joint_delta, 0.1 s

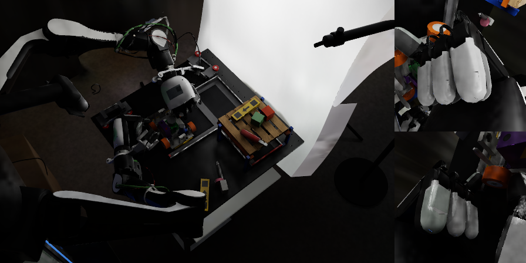R joints -54 -96 54 -167 -49 -3, 350 65 28, 71 9 -69, -8 -97 -21, 32, tips 36 100 70, 38 43 76, 23 74 6, 39 72 -7, 54 70 -20. L joints 24 -88 112 103 -77 20, 478 51 29, -19 6 -98, -34 -94 1, 0, tips 37 -87 69, 35 -60 71, 19 -74 13, 34 -73 -1, 48 -73 -14. Camera 27 -540 1142, 33 39 -86, 76 -65 0

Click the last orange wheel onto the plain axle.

R500501499501497495480t500500500i500500500 Lt500500500r500500500
